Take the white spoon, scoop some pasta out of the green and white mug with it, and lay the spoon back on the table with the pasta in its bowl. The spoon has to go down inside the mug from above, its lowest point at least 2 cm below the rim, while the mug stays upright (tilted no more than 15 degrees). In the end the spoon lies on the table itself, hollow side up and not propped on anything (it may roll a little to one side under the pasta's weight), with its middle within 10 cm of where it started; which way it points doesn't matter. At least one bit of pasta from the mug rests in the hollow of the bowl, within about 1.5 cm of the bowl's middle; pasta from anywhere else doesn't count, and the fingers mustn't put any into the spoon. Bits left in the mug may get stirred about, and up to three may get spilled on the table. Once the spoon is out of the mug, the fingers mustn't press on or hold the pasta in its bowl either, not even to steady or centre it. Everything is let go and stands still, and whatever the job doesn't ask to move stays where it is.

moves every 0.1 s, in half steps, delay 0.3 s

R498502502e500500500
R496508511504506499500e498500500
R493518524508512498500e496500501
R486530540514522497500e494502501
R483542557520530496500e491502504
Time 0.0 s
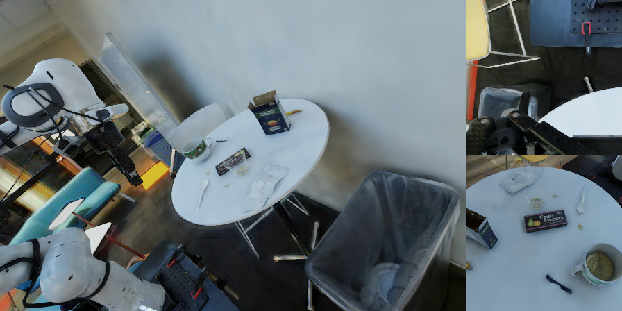C530 R391562366500595468430523567088e294503318

R478550568523538495500e487504505
R473556577528548496500e483504506
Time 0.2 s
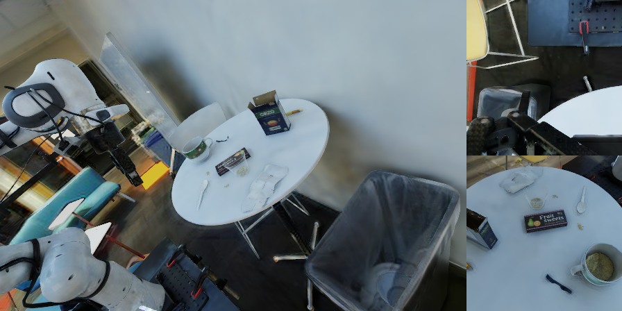C530 R390563367499595469432522570088e294503318

R470560582530556498500e479506508
R471562586533566499500e475508509
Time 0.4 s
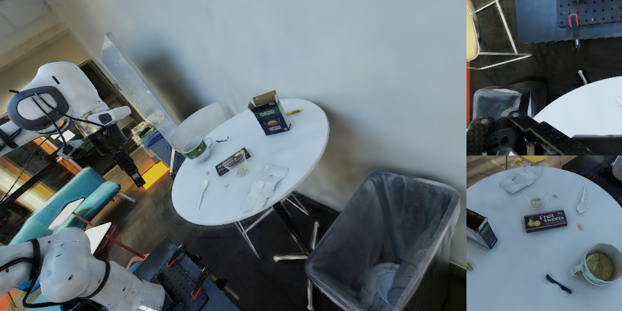C530 R388567373497597476439518577088e294503318

R471564588533574501500e471508510
R471562588533582503500e469510509
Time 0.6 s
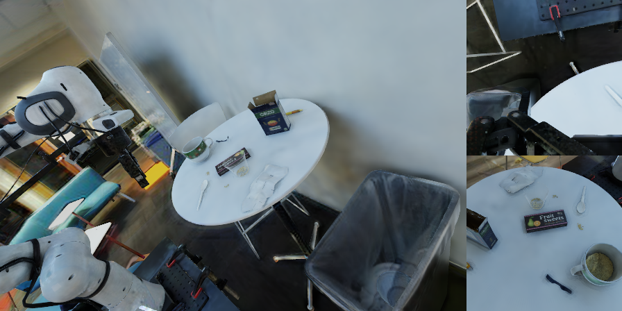C530 R386571379495598483449512585088e294503318

R473560585534590507500e467512507
R476556581535596509500e465514507
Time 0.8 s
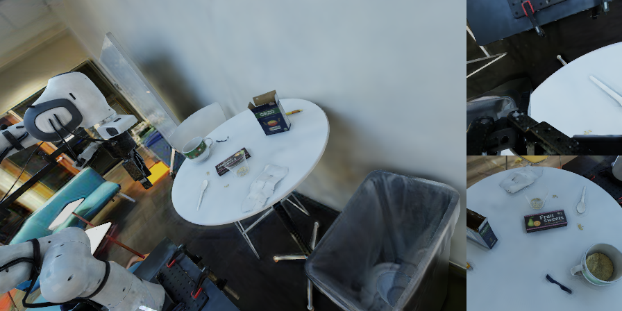C530 R384576387492599493464504593088e293503319

R481552576533602513500e460516506
R487548566532606518500e460516506
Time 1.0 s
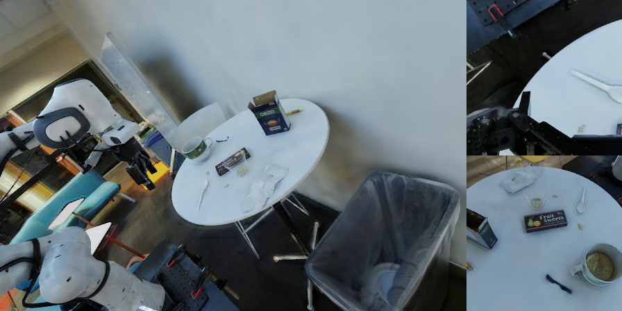C530 R382579392489599501479497598088e293503320

R495546556529608520500e461516508
R503544544527610523500e461516508
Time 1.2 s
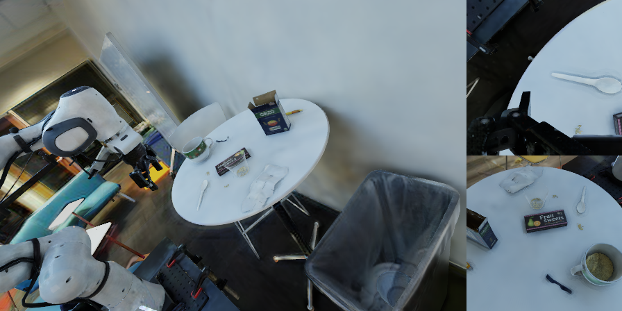C530 R380584399487598512503488599088e292503320

R511542532526610525500e461516508
R517540521524610528500e461516508
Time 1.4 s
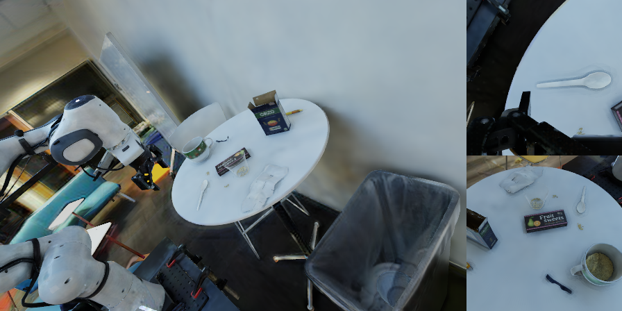C530 R379588405487596524530481594088e290503321

R520538510523608530500e463516508
R524536499521604530500e465516507
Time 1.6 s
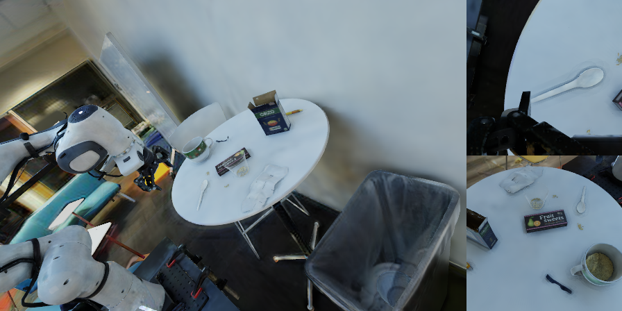C530 R380592410489593536561478576088e289504322

R527536490518598529500e465516507
R527532482516590527500e467516507
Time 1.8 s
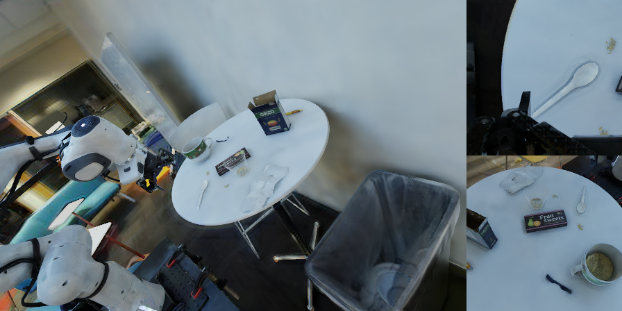C530 R381594412491590542576479561088e288504323

R526530476515582523500e469516507
R523524475513572522500e470516504
